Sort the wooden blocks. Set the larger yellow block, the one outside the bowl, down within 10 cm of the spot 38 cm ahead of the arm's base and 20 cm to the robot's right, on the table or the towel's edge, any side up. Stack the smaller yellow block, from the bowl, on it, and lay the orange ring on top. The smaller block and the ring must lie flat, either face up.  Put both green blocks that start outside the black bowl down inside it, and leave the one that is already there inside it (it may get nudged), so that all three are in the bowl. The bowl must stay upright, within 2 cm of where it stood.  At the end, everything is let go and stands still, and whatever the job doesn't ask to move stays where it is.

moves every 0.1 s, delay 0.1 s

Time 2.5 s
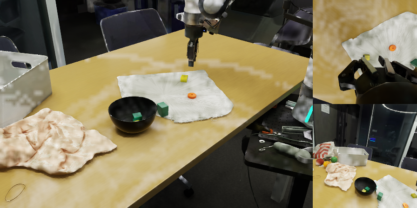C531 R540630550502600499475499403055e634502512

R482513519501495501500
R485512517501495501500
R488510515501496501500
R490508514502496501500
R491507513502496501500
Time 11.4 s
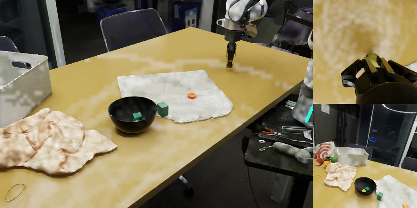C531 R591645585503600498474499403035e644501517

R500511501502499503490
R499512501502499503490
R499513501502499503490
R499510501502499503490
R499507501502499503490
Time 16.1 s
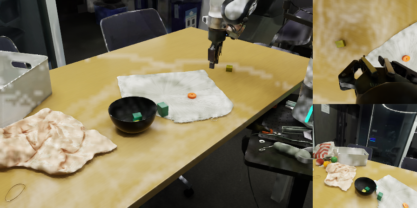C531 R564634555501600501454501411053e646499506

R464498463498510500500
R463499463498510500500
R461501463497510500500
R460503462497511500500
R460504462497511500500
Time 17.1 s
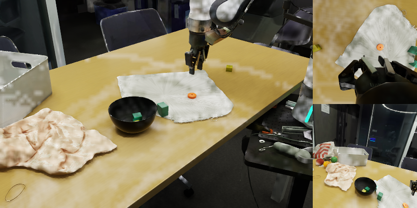C531 R540630529499600501433501426053e638500505

R460505462498510499500
R460505462498510499500
R460505462498510499500
R460505462498510499500
R460505461498510499500
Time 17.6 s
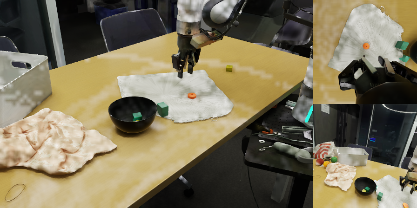C531 R529628517499600502425500434053e632502506

R460506461498509498500
R460506461498509498500
R459507460497509498500
R459507460497510499500
R459507460497510499500
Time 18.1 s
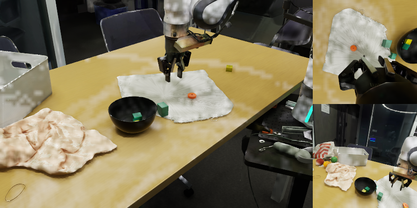C531 R517626504499600502418500443053e623505507

R460507460498509498500
R460507459498509498500
R459508458498509498500
R459509458498509498500
R459510458498508498500
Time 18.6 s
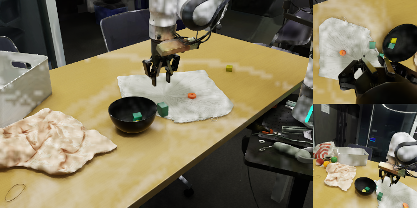C531 R505624491499600502412500453053e613510506

R458511459497508498500
R458512459497508498500
R459513461498508498500
R468514470498506498500
R471516473498505499500
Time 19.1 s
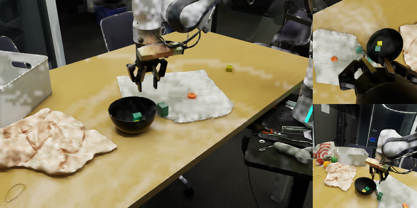C531 R493623478499600501408500462053e603517504

R474517476499504499500
R476516477499504499500
R479516478499503498500
R482518481499503498500
R484519484499502498500
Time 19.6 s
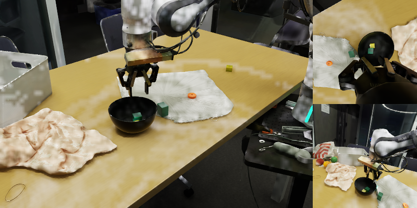C531 R486625472499600501406499467053e597522501

R486520486
R488520487498502499500
R489520488
R490520488
R491519488
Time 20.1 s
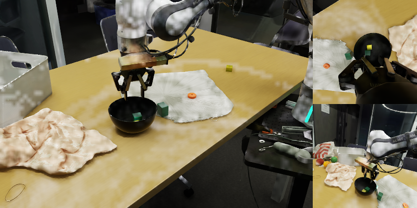C531 R482627469499600501405500469053e593526500

R492517489
R494515491
R495514492
R496513493
R496513493
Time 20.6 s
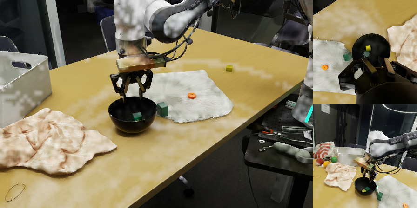C531 R481628468499600500405499469053e592528499

R497512494
R497509495
R498504497
R498500498
R499498499
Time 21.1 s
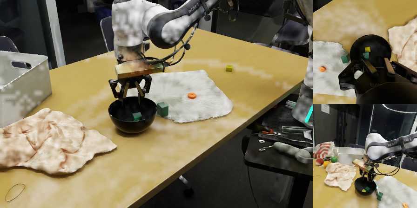C531 R480632466500600500405500469053e590530499

R500497499
R502498499
R502499499
R503500499
R503500499
R503500499
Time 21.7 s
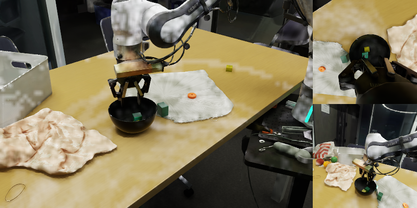C531 R480631466500600500405500469053e590530499

R502500500
R502500500
R502500501
R507506495501497500500
R512513489501494500500
R512524488501490500500
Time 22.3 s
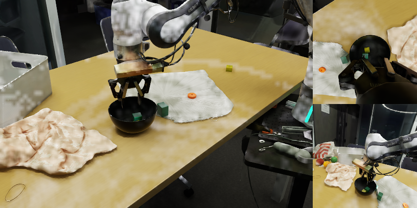C531 R480632465501600499405500469053e590530498

R510529490500488500500
R506525495501489501500
R501525500501491501500
R498523502501492502500
R496521503501493502500
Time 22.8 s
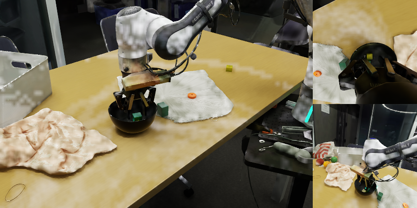C531 R485640461502600499408501462053e589531498

R496519504502494502500
R496515504502495502500
R496513504502495502500
R496512504502496502500
R496513504502496502500
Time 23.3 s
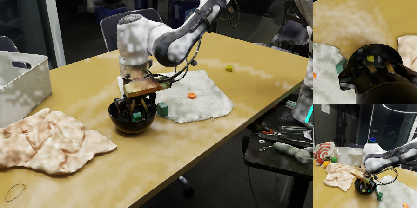C531 R485646461502600498409501459053e588533498

R497514504502496502500
R497512504502496502500
R496509504502496502500
R496506503502496502500
R495504503502496502500
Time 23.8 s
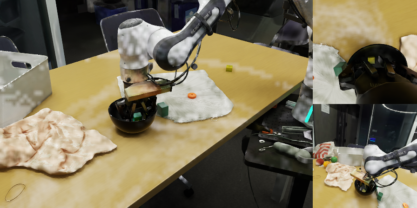C531 R485648461502600498409501459053e588534498

R495504503502496502500
R496504503502496502500
R496504502502497502500
R498503501
hold
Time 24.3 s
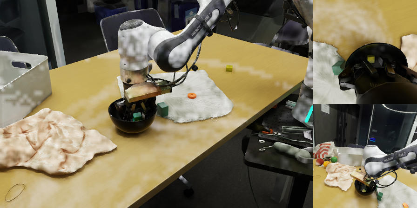C531 R484649462501600500410501457053e587534498

hold
hold
hold
R500499500499500500460
R501499500499500500460
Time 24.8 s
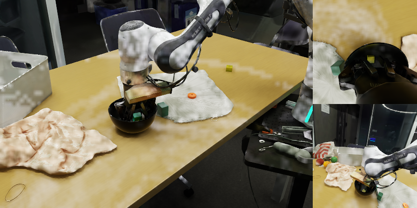C531 R484650462500600500410500456052e587534498

R501499500499500500460
R501499500500500499460
R501499500500500499467
R501499500500500499475
R501499500500500499475
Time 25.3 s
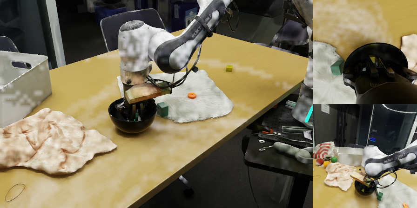C531 R484650462500600500410500456025e587534498

R501499500500500499475
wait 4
R501486500
R500474500
R500460501
R501451502499499500490
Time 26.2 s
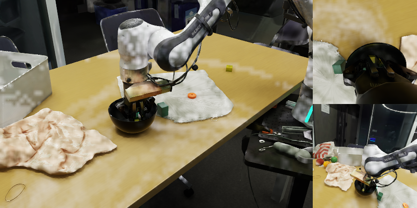C531 R484646462501600501410501456025e589532498

R507449507499497500490
R512451511499496500490
R520459518499495500490
R528466524499495499490
R535476529499495499490
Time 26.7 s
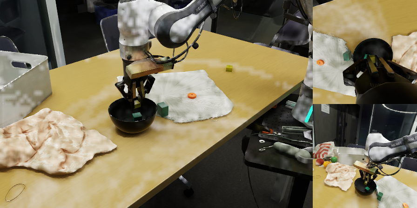C531 R485630466500600501413500451025e594526500

R539481533499494499490
R541487534499494500490
R542490534498494501490
R541494534498494502490
R540496534498494502490
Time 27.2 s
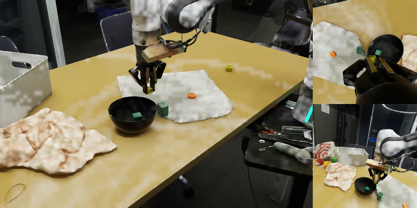C531 R496624479502600501417503444025e604516504

R539499534498494502490
R538500533498494503490
R538501533498494503490
R537501533499493503490
R537501534499493504490
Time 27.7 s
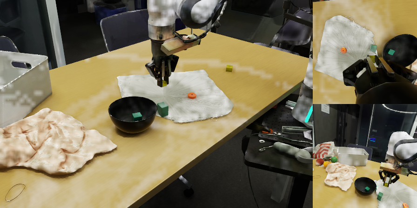C531 R510624493504600501423504436025e616508506

R536500534499493504490
R536500535499494504490
R535500535499494504490
R534500535499494504490
R534500535499493504490
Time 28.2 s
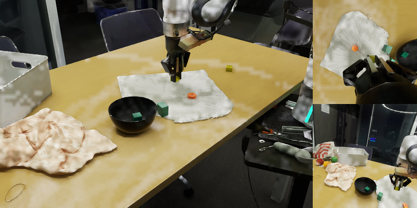C531 R521626505504600501429504429025e625504506

R533500535499493504490
R533499535499493504490
R533499535499494504490
R532499535499494505490
R532499535499493505490
